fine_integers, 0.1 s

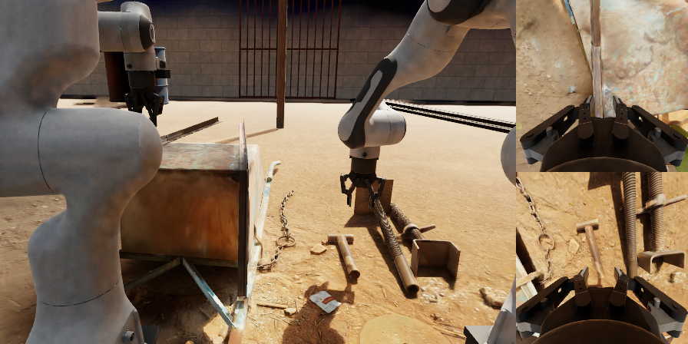R 581 -234 219, -1 -1 -100, -30 -95 1, 53. L 630 438 464, 2 0 -100, -39 -92 -1, 41. Camera -429 100 640, 95 -1 -30, -1 -100 0
58069,-23447,21877,30938,-4695,-173,5300,62998,43766,46440,-30687,6243,-363,4067

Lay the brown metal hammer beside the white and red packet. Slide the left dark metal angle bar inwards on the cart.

60780,-22634,16474,31304,-2248,-64,5304,65797,44483,45208,-30837,5740,39,4081
